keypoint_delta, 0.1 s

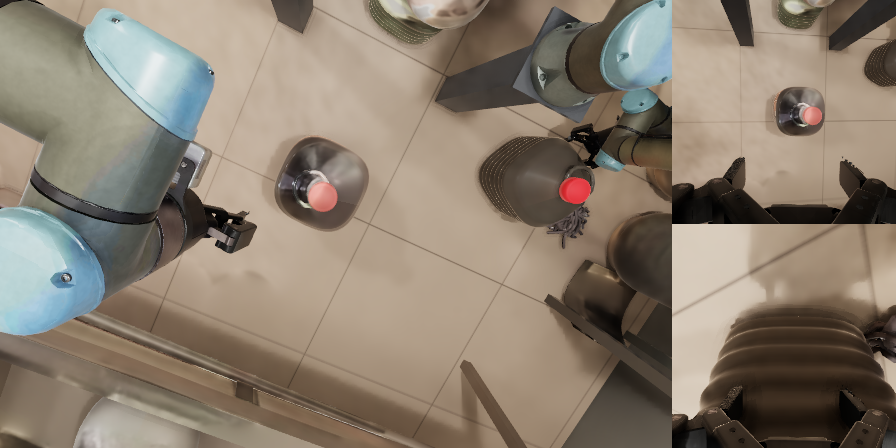R 850 1378 -82, -48 80 -37, 61 0 -80, 88. L -140 543 -96, 10 99 -5, 90 -12 -42, 87. Camera 1531, 4 97 -22, 100 -5 0

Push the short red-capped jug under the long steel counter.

R500498492499499502497500501 L500500500500501500500500500
